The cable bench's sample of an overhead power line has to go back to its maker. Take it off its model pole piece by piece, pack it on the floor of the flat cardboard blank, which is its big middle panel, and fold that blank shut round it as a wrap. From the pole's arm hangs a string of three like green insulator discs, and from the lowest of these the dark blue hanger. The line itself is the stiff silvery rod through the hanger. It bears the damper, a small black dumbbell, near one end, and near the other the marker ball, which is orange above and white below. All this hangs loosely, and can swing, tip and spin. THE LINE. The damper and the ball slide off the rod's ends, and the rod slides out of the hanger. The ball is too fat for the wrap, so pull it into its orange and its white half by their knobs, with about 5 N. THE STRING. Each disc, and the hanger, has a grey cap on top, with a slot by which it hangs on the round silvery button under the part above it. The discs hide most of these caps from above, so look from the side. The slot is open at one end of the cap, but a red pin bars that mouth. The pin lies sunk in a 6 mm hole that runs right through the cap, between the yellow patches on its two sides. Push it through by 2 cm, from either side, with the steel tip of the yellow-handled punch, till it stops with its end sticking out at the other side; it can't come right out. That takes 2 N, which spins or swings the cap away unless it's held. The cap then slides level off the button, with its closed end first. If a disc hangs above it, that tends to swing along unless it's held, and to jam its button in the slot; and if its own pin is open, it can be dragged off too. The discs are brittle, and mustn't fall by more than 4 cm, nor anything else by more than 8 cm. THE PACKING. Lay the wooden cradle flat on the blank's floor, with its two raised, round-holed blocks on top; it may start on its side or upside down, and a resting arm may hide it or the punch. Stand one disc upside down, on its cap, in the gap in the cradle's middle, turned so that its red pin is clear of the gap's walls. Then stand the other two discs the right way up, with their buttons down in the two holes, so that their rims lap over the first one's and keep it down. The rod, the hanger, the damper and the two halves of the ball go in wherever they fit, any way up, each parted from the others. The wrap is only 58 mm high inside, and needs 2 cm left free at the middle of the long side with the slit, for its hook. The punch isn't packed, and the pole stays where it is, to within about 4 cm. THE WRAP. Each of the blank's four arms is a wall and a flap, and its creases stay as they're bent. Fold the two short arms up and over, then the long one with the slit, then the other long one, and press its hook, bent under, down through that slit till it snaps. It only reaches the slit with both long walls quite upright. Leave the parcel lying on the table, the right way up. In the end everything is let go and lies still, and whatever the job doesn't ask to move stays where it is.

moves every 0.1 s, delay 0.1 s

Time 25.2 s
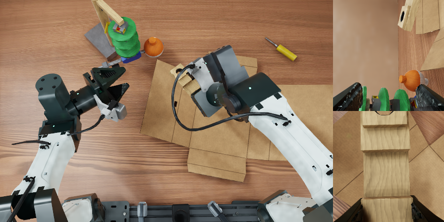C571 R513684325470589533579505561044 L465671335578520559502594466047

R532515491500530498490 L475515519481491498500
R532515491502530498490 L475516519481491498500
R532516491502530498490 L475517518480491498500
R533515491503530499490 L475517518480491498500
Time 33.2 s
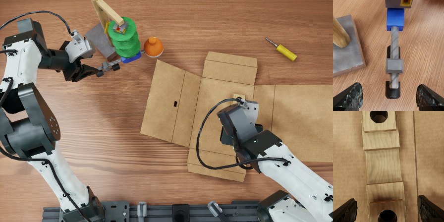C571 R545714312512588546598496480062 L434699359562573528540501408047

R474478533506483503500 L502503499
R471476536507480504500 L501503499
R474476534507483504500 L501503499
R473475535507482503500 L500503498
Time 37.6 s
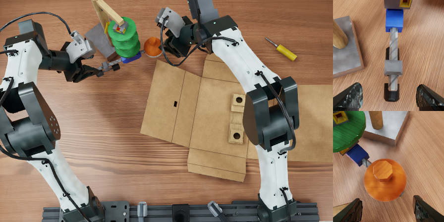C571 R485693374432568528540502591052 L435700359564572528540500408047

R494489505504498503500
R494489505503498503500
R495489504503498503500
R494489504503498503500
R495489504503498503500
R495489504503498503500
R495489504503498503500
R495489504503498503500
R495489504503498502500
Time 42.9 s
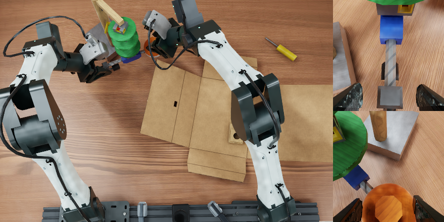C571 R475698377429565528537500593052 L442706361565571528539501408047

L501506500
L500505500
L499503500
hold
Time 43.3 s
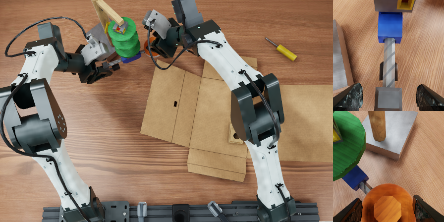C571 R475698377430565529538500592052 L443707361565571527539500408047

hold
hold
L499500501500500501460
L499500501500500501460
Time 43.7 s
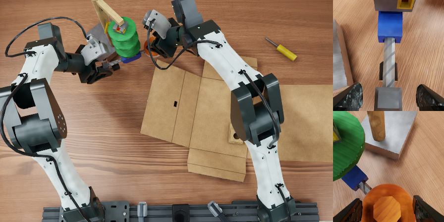C571 R475698378430565529539500592052 L443707361565571527539499408036

L499500501501500501477
L499500501501500501480
L499500500500500501480
L499500500500500500480
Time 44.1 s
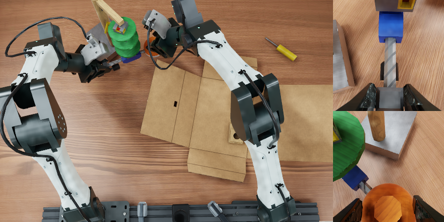C571 R475698378430565529539500592052 L443707361565571527539500408022

R500499499500500500460
R500499500500500500460
R501502498499500499469
R502506496498500498480
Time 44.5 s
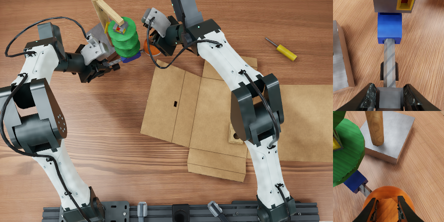C571 R474696379429564531539499592021 L443707361565571527539500408022

R502506496498500499480
R502505497498500499480
R502506496
R502506496
R502506496
R502506496
R502505496
R502506496
R502506496
R502506497
R502506496
R502505496
R502506497
R502505497
R502505497
R507505499 L499500499
R513505501 L497500499
R518505504 L496500498
R521505505 L496500498
R525505508 L494500498
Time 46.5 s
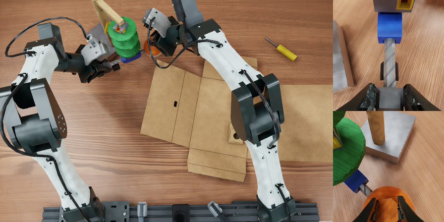C571 R475697378429564530538500592021 L443707361565571527538500408022

R528505511 L493500498
R530505512 L491500498
R528505512 L490500498
R526505511 L479500494
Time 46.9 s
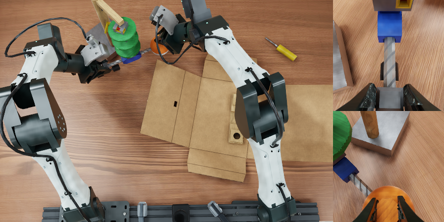C571 R481697380429565529539501592021 L442707360565571527537500407022

R525505511 L468500489
R525505511 L462500489
R523504510 L464500491
R520505509 L472500494503501502490
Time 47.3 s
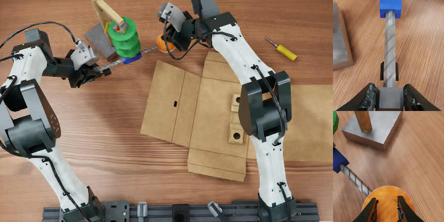C571 R486697382430565529539502592021 L434708356565571526539497408022

R514500507 L483496499504501501490
R511495507503499500490 L486493501505501501490
R510493506503498500490 L487493500504501500490
R511493506503499501490 L486493500504500500490
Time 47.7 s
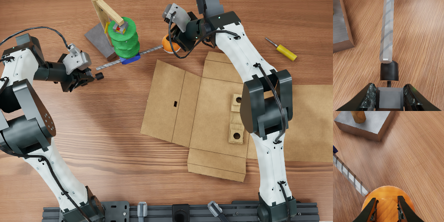C571 R490699383431566528539502592021 L429709353564572525538497408022

R511494507 L486494501504500500490
R511495506 L487494501503500500490
R510495505 L487494501503500499490
R509495505 L487494501503499499490
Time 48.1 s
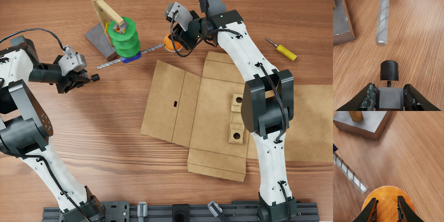C571 R491699384431567529540501592021 L425709352564573525538498408022

R508495505 L489494501504499499490
R507495504 L493493502504499500490
R507494504 L495493503503500499490
R506494503 L497493503
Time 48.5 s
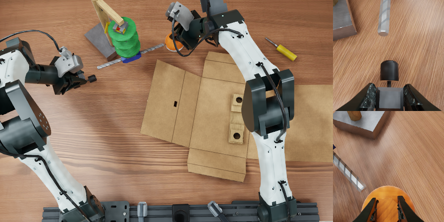C571 R492699385431567529540501592021 L423709352564572525538498408022

R506494503 L497493503503499499490
R506494503 L496494503503499499490
R506494503 L497494503503499499490
R506494503 L496494503503499499490
R506494503 L497494503503499499490
R506494503 L497494503503499499490
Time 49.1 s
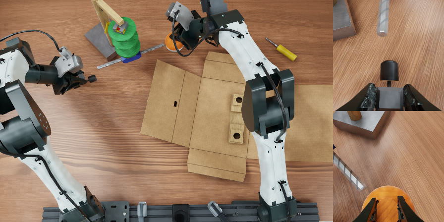C571 R492699385431566529540501592021 L423709352564572525537498407022

R505494503 L497494503
R503495502 L497494503
R500496501 L497494503
R499498500 L497494502
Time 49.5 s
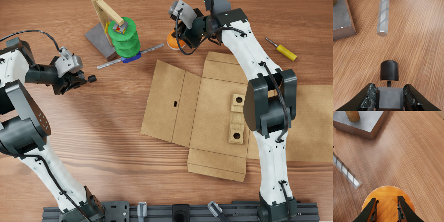C571 R494698386430565529539500592021 L423709352564572525537498407022

L498494502
L498494503
L498494502
L498494503
R502493495494502503490 L501479499
R504486490488505506490 L504465496
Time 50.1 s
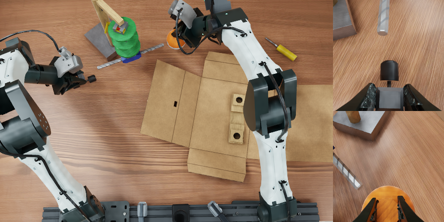C571 R494698385430565529539501592021 L423709351564572525538498407022

R504484492488506506490 L503463497504500500490
R504478493488507507490 L509460492508502501490
R503473492489508508490 L517462484510504502490
R503471491488508509490 L526466474508505501490
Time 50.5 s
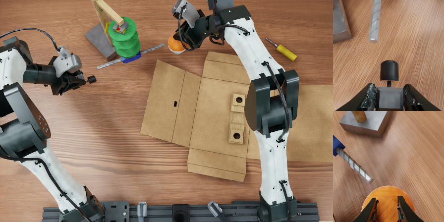C571 R495697382429566524542513590021 L424705349565572523537496407022

R505468489487509509490 L530471470507506500490
R505462488487509510490 L532475469507507499490
R505456489488509510490 L533476469507507499490
R504458491493507508490 L523480480507505499490
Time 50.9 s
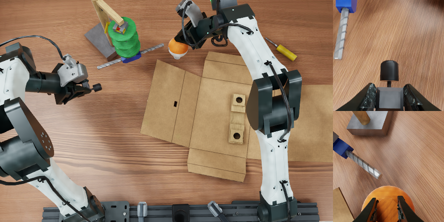C571 R496695379426565518547532582021 L432697337566572521532499405022

R503458492494507508490 L524480481507505499490
R503458490492507508490 L527480476507505499490
R505458487489508509490 L532478469506506499490
R504462491493507507490 L524480479507505499490
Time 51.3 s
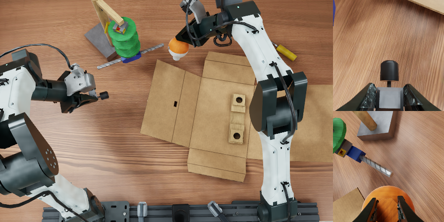C571 R497690377423562515550543575021 L439694329566572520527502404022

R504461491493507508490 L524482480506505498490
R504462488491507508490 L529485475505505497490
R504463485488507508490 L534483470505506497490
R504464484486508508490 L537481470506507498490
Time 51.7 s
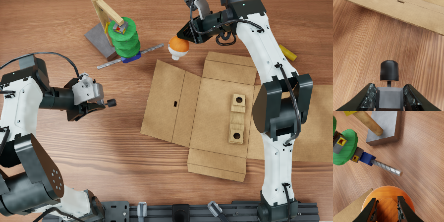C571 R498685376420559514551554567021 L447690322567572518521506402022

R503465484486508509490 L539483472506506497490
R502465485487508509490 L537487473504505497490
R503467483486508508490 L538489475503504497490
R502472481483508508490 L540491476503504497490
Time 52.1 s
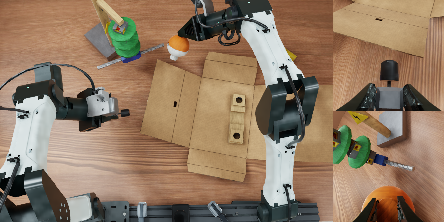C571 R499679373417555512552566555021 L458687313568572517511512401022

R502476481483507507490 L539493477501503496490
R501479481483507507490 L539496478500503496490
R501479481483507507490 L540499480500503496490
R501478481483507507490 L539500480499502497490
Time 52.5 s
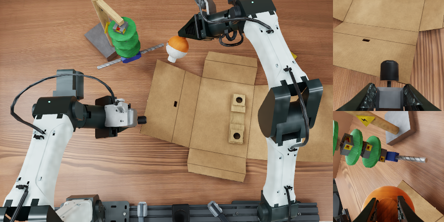C571 R499676370415552509551576540021 L471685308569571515503518402022

R500478482484507507490 L538502481498502498490
R500480481483507507490 L539505484498501499490
R499481482483506507490 L538507485497501499490
R499482482483506507490 L537509486497500500490
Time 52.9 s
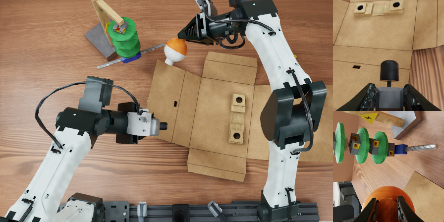C571 R499674366413548506548585523021 L485686304572569512494523403022

R498483482484506507490 L537510488497500500490
R497483482484506506490 L538512490498501500490
R498483485488504505490 L523511492496499501490
R497485484488503505490 L522514492496499502490
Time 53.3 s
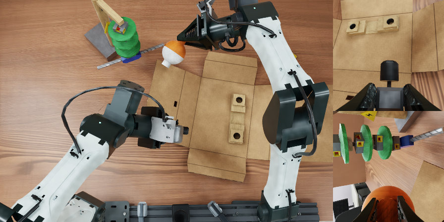C571 R498673364410544503544589507021 L499688301573568509488526404022

R495487483487503505490 L529513493498500501490
R494488481484504505490 L537515492499502501490
R496486484488503504490 L523512493497500502490
R495486483487503505490 L523512495498500501490
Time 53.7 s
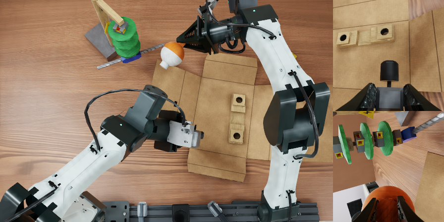C571 R498674362409541501541591493021 L509693299572569506484525405022

R493487481486503505490 L530510498501501500490
R492488479484503505490 L533511497501502500490
R490488478482503506490 L523518499
R489488477482503506490 L515518504502498498490
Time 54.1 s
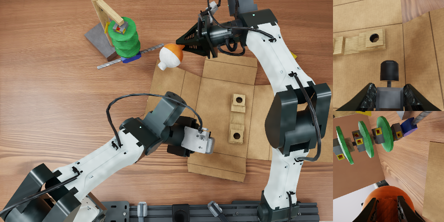C571 R497674360408538500537591481021 L517699296571570502479524405022

R489488477482503505490 L508522502
R491488480486501504490 L500521496
R490488478484502505490 L497514494497499502490
R489490476481503506490 L498504496
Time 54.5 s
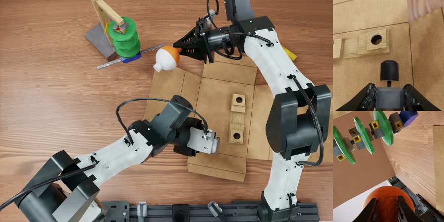C571 R495674357406533498531588465021 L521705298572569505480527406022

R490490477482502504490 L500501497
R492493479485501503490 L500501497
R495495483491500502490 L500501497
R495498484493500502490 L500500497
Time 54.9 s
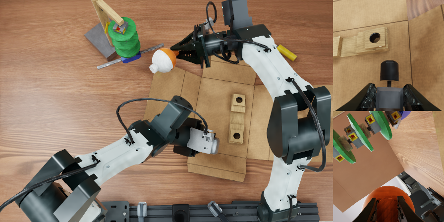C571 R493675355404529497527583452021 L521706298572569505480527406022

R495498485495500502490 L500500497
R495498485495500502490 L500500497
R495498484495499502490 L500500497
R495496485496499501490 L500500497
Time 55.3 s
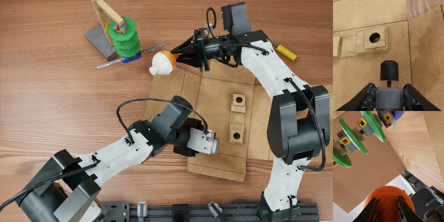C571 R493678354404527497525582448021 L521706298572569504480527406022

R495493486497499501490 L499500498
R495492487
R496491487
R496491487
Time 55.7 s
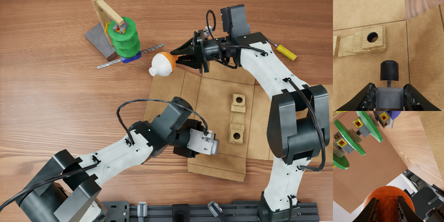C571 R493680353404527496524580445021 L521706298572570504480526405022

R496491487
R496491487
R496490487 L500498500
R496490487 L500498500
R496490487 L500498500
R496490487 L501497500
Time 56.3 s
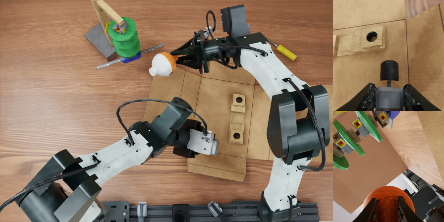C571 R493680353404527496524579444021 L521707297572570504480526405022

R496490488 L501497500
R496490488 L501497501
R496490490 L501497501
R498493492 L501497501
R498494492 L501497501
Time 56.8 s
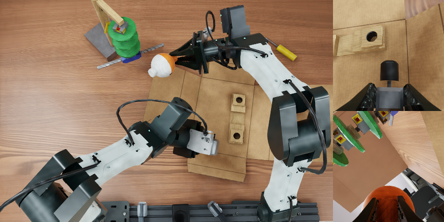C571 R492679352404526496524580445021 L521707297572570504480525405022

R498494492 L501497501
R498494492 L501497501
R498494492 L501497500
R498494492 L501497500
R498494495 L501498501
R499496497
